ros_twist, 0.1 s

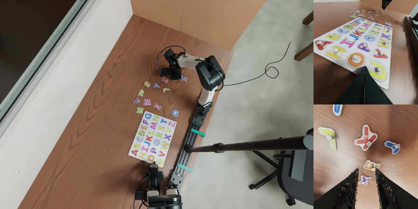R 257 -411 49, 6 -5 -100, 50 -86 7, 37. L 155 165 19, 34 -81 -47, -89 -44 13, 0. Camera 166 119 1115, 11 -27 -96, -92 -39 0

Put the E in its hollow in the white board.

right_twist: {linear: {x: -0.017, y: -0.026, z: -0.045}, angular: {x: 0.08, y: 0.09, z: 0.22}}
right_gripper: {position: 0.037}
left_twist: {linear: {x: -0.002, y: 0.005, z: 0.000}, angular: {x: 0.00, y: 0.00, z: 0.00}}
left_gripper: {position: 0.000}
